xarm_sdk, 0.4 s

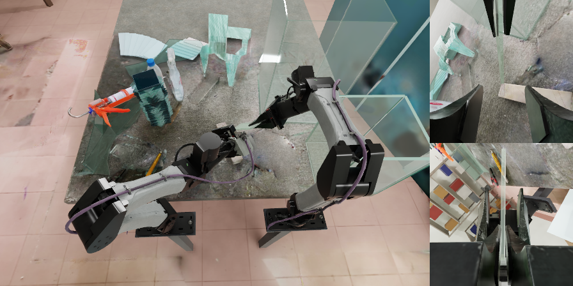R 262 -87 236, 15 72 -68, -62 -47 -63, 5. L 260 -23 189, 71 -67 -21, -62 -45 -64, 53. Camera -169 43 868, 50 0 -87, -4 -100 -2
right.set_servo_cartesian([262.2, -87.0, 236.0, -137.1, 22.0, -33.7])
right.set_gripper_position(48)
left.set_servo_cartesian([260.3, -22.9, 188.8, -108.3, -47.2, -120.0])
left.set_gripper_position(522)

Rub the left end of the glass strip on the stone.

right.set_servo_cartesian([262.3, -87.0, 236.1, -137.1, 22.0, -33.7])
right.set_gripper_position(0)
left.set_servo_cartesian([275.3, -44.3, 191.7, -108.8, -48.6, -120.2])
left.set_gripper_position(530)
